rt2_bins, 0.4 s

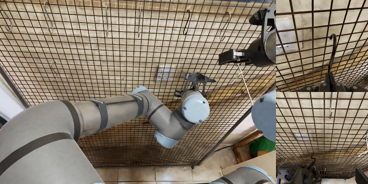R 376 -357 1542, 53 2 -85, 1 -100 -2, 87. L 423 -302 1292, 65 -29 -70, -30 -95 12, 4. Camera -7 -9 1943, 56 -8 -83, -5 -100 6

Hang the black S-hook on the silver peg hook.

0 128 128 128 128 128 128 2 108 121 142 114 95 118 254
